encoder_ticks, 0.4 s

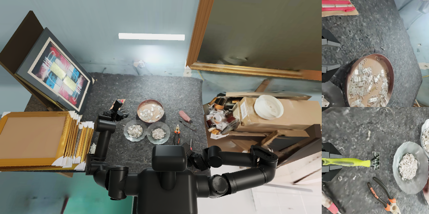R joints 91 -103 -57 -155 -96 31 -42, 222 -119 67, 35 40 -85, 71 -70 -4, 13. L joints -18 36 -3 -105 0 59 -56, 547 310 95, 58 -46 -67, -64 -76 -3, 33. Camera -115 41 1300, 52 0 -86, 3 -100 2
3078,870,1402,281,958,2396,1567,13,1839,2459,2013,850,2045,2717,1412,33

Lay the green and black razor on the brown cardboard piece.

2997,707,1317,442,1014,2446,1848,0,1836,2524,1913,695,2062,2734,1298,33
